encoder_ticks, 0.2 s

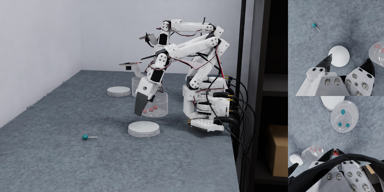R joints -1 -33 33 85 -112, 136 -133 101, 10 -2 -99, -50 -87 -3, 12. L joints -22 -36 56 50 -114, 162 156 58, 34 8 -94, -14 -98 -13, 84. Camera -4 1124 389, 15 -95 -28, -99 -16 0
2039,1678,2426,3013,776,12,1801,1634,2683,2620,751,84

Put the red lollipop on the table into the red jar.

1898,1674,2424,2997,686,6,1749,1683,2718,2513,663,94
